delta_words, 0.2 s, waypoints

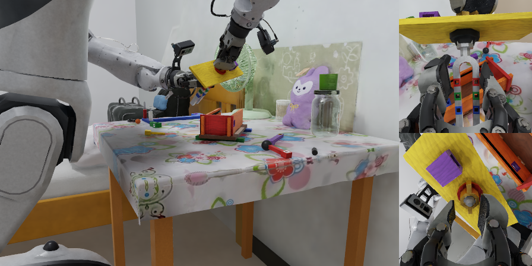R 62 -15 926, -33 71 63, 12 69 -71, 32. L 23 39 979, 76 3 -65, -64 21 -74, 38. Camera 207, 0 20 98, 100 0 0

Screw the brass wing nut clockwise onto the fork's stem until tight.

R right 10 up 11 near 17 ccw 1 tipright 1 close 4 L right 0 tipaway 0 close 11
